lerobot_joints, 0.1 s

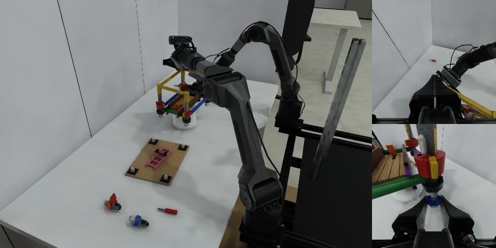R joints -2 119 -58 -86 -54 39, 420 -156 46, 42 79 -45, 88 -48 -2, 28. L joints -40 122 -115 -38 36 48, 422 -139 221, 36 -78 -50, -91 -42 -1, 0. Camera -31 842 643, 34 -77 -55, -91 -41 0
{"right_j1.pos": -1.8, "right_j2.pos": 119.0, "right_j3.pos": -58.2, "right_j4.pos": -86.0, "right_j5.pos": -54.0, "right_j6.pos": 39.1, "right_grip.pos": 28, "left_j1.pos": -39.9, "left_j2.pos": 121.9, "left_j3.pos": -114.8, "left_j4.pos": -38.0, "left_j5.pos": 35.7, "left_j6.pos": 47.7, "left_grip.pos": 0}

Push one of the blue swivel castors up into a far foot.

{"right_j1.pos": -1.6, "right_j2.pos": 119.0, "right_j3.pos": -58.1, "right_j4.pos": -85.7, "right_j5.pos": -54.2, "right_j6.pos": 38.7, "right_grip.pos": 17, "left_j1.pos": -39.9, "left_j2.pos": 121.8, "left_j3.pos": -114.2, "left_j4.pos": -39.6, "left_j5.pos": 35.6, "left_j6.pos": 49.3, "left_grip.pos": 0}
